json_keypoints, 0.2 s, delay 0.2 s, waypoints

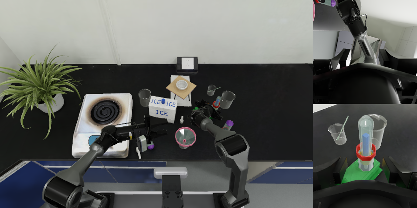R 478 -288 113, 63 -57 -53, -68 -74 -1, 62. L 248 -3 308, 19 -98 -6, 26 -1 97, 52. Camera -117 17 998, 57 1 -82, 0 -100 -2
{"right": {"points": [402.1, -219.2, 175.6, 505.5, -257.5, 113.0, 450.3, -317.8, 112.1]}, "left": {"points": [225.4, 114.8, 314.9, 256.8, -3.3, 342.6, 238.4, -2.6, 273.3]}}

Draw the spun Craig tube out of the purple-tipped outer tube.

{"right": {"points": [409.8, -231.4, 163.7, 512.3, -271.4, 101.0, 457.0, -330.9, 101.0]}, "left": {"points": [225.1, 114.8, 315.0, 256.5, -3.2, 343.7, 238.1, -2.7, 273.0]}}
